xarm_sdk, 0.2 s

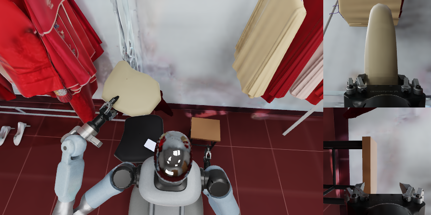R 328 -291 412, 99 -6 -10, 10 -1 100, 81. L 334 265 1034, 82 -57 7, 6 -4 -100, 65. Camera -156 29 1817, 50 3 -86, 6 -100 0
right.set_servo_cartesian([327.6, -291.4, 411.6, 95.5, -0.1, 86.6])
right.set_gripper_position(664)
left.set_servo_cartesian([333.8, 264.6, 1034.5, -86.0, 0.1, -125.0])
left.set_gripper_position(535)

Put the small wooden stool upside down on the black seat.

right.set_servo_cartesian([349.8, -292.5, 394.4, 94.0, 0.1, 86.6])
right.set_gripper_position(658)
left.set_gripper_position(199)
